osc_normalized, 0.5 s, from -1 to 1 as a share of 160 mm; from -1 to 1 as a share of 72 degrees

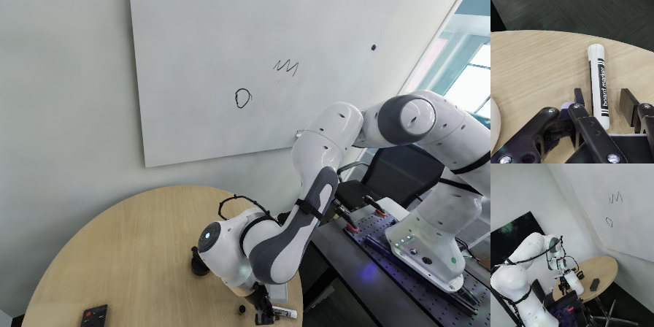R 481 -85 22, -53 39 -76, 60 80 0, 41. Camera 793 7 655, -52 -66 -55, -84 49 21

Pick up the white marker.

[0.002, 0.001, -0.007, 0.000, 0.002, 0.002, 0.97]
